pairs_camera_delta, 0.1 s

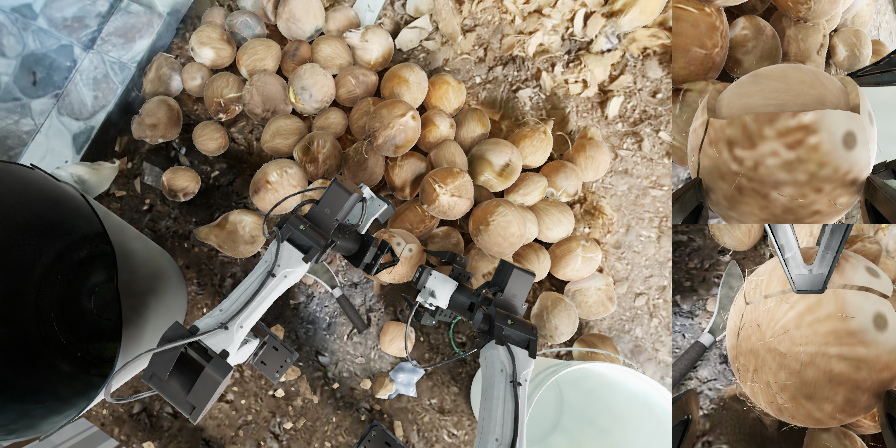R 163 103 835, -63 -33 70, 41 -91 -6, 97. L 86 51 833, 70 23 68, 55 43 -71, 81. Camera 1099, 0 -16 -99

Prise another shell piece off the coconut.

R: position x=-2 y=-3 z=-4 rotation rx=+0.4 ry=+1.2 rz=+1.9 grip=+1 | L: position x=-5 y=+6 z=+9 rotation rx=-4.4 ry=-2.3 rz=-1.8 grip=-42
